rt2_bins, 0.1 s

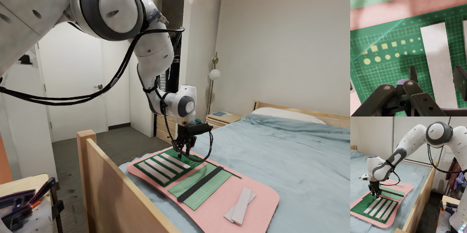R 665 68 75, 3 -1 -100, -99 10 -3, 45. Camera 156 -421 458, 64 72 -26, 76 -65 7

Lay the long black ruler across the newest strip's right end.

0 127 115 128 128 128 98 124
